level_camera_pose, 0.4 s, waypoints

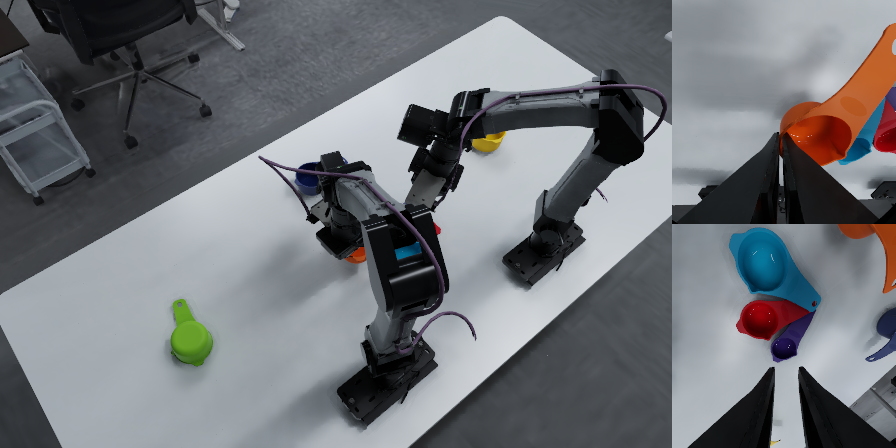R 198 941 698, -15 99 5, -90 -16 40, 23. L 28 979 568, 1 100 1, 76 -1 65, 3. Camera 1059, 1 84 55, 100 -1 0
R550735424485599505410484540023 L507745392501600501576499565003

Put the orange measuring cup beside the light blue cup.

R550735424485599505410484540024 L512748394504600500593496538000
